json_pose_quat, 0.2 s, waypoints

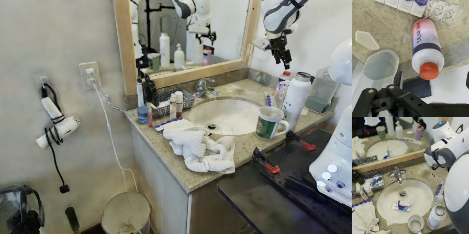R 474 -393 181, -22 -37 -90, 87 -50 -1, 88. Camera -100 629 505, 72 -46 -52, -54 -84 1
{"arm": {"position": [0.474, -0.393, 0.181], "rotation": [0.106, 0.843, 0.491, -0.192], "gripper": 0.088}}

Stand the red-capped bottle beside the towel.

{"arm": {"position": [0.469, -0.403, 0.151], "rotation": [0.109, 0.846, 0.487, -0.189], "gripper": 0.087}}
